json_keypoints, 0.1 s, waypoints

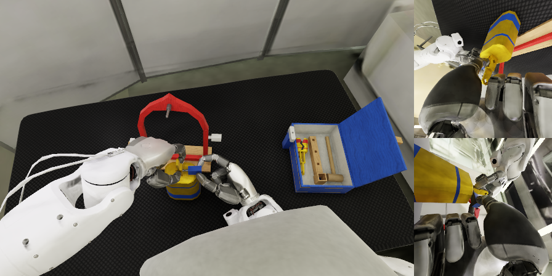R 415 10 156, 32 92 23, -94 27 22, 14, tips -41 -85 196, -38 -105 196, -20 -77 99, -1 -80 93, 17 -86 82. L 426 58 168, -8 -32 -94, 96 -27 1, 14, tips -43 85 194, -41 108 194, -21 76 101, -1 78 95, 16 83 83. Camera 176 45 780, 46 -11 -88, -23 -97 0
{"right": {"points": [376.5, -100.4, 128.2, 430.8, 5.3, 151.9, 398.8, 14.6, 159.5], "thumb": [-40.7, -84.6, 196.0], "index": [-37.5, -104.7, 196.0], "middle": [-19.9, -76.7, 99.2], "ring": [-0.7, -79.9, 92.8], "little": [16.9, -86.4, 81.7]}, "left": {"points": [435.2, 96.6, 280.7, 442.5, 53.2, 167.7, 409.4, 62.3, 167.3], "thumb": [-42.6, 84.8, 193.7], "index": [-41.5, 108.1, 194.1], "middle": [-21.2, 75.5, 101.0], "ring": [-0.8, 77.5, 94.9], "little": [16.4, 83.3, 83.3]}}

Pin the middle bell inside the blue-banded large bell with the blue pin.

{"right": {"points": [376.6, -100.3, 128.5, 424.0, 7.4, 154.0, 405.3, 12.8, 158.3], "thumb": [-40.7, -84.6, 196.1]}, "left": {"points": [436.0, 97.6, 279.7, 435.5, 54.9, 167.1, 416.2, 60.3, 166.9], "thumb": [-42.5, 84.9, 193.6], "index": [-41.3, 107.6, 193.8]}}
